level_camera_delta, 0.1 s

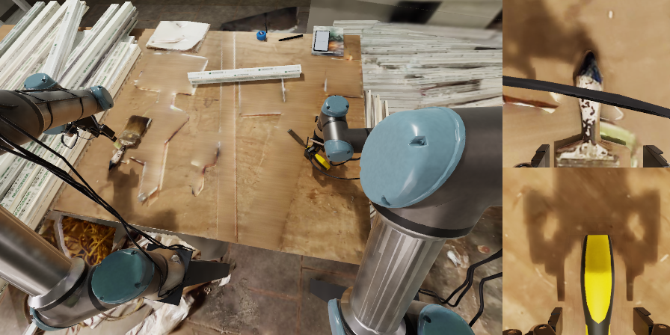R 221 832 444, 0 100 0, -83 0 -56, 70. L -697 745 517, 0 100 0, -95 0 30, 87. Camera 859, -7 90 42, 100 8 0

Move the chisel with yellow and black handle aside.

R500505499500500500501 L500500500500500500501
